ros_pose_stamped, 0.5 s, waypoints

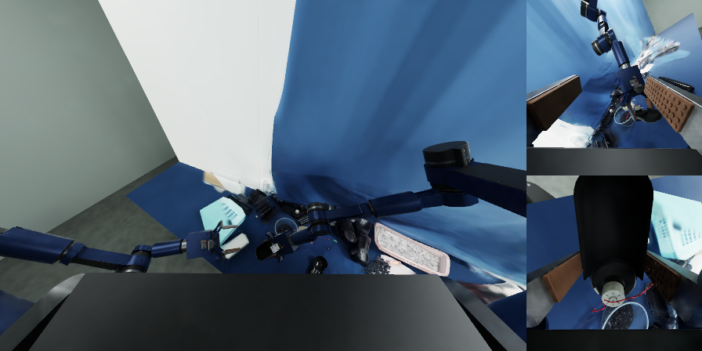R 278 -27 136, 10 53 -84, 81 44 38, 68. L 249 87 338, 18 -98 -3, -80 -12 -59, 75. Base. Camera 20 1 897, 71 -1 -71, 0 -100 1
right_pose: {position: {x: 0.2780, y: -0.0272, z: 0.1365}, orientation: {x: -0.454, y: -0.846, z: -0.268, w: 0.082}}
right_gripper: {position: 0.0675}
left_pose: {position: {x: 0.2492, y: 0.0868, z: 0.3383}, orientation: {x: 0.382, y: -0.609, z: 0.645, w: 0.259}}
left_gripper: {position: 0.0754}
base: {forward: 0.0000, left: 0.0000, turn_left: 0.000}

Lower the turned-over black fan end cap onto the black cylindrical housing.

right_pose: {position: {x: 0.2948, y: 0.0062, z: 0.2503}, orientation: {x: -0.418, y: -0.759, z: -0.467, w: 0.177}}
right_gripper: {position: 0.0573}
left_pose: {position: {x: 0.2492, y: 0.0868, z: 0.3382}, orientation: {x: 0.382, y: -0.609, z: 0.645, w: 0.259}}
